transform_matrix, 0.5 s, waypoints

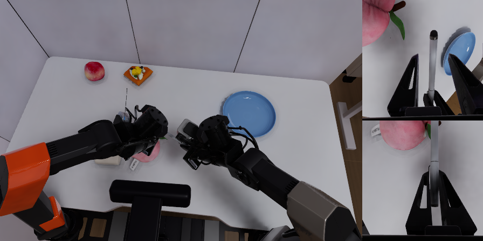R 247 -43 151, 35 61 -71, 87 -49 1, 10. L 281 30 160, 54 -28 -79, 70 -37 61, 35. Camera 12 -49 809, 43 3 -90, 9 -100 1
right matrix: 0.344 0.870 0.353 0.247 0.618 -0.493 0.613 -0.043 0.707 0.007 -0.707 0.151; gripper: 0.010
left matrix: 0.466 0.697 0.545 0.281 0.885 -0.371 -0.282 0.030 0.005 0.614 -0.790 0.160; gripper: 0.035

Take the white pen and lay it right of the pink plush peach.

right matrix: 0.344 0.871 0.351 0.247 0.617 -0.492 0.614 -0.043 0.707 0.006 -0.707 0.151; gripper: 0.000
left matrix: 0.462 0.636 0.618 0.257 0.885 -0.293 -0.361 0.067 -0.049 0.714 -0.698 0.211; gripper: 0.040
